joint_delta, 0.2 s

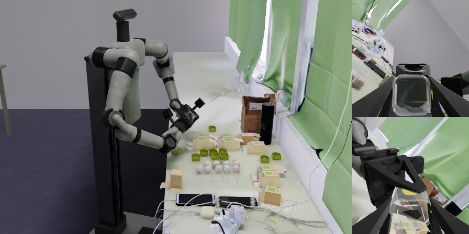R joints 0 38 -45 -96 -29 -59 -4, 328 65 185, 8 97 21, 69 -20 69, 42. L joints 4 73 -53 -114 82 -28 -62, 340 84 189, 40 -86 31, -72 -8 69, 40. Torso joints 678. Base. Camera 847 -1666 844, -30 89 -34, 95 32 0

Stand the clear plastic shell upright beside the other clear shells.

R499500499501501500500495 L500500500500500500501497 B500500500
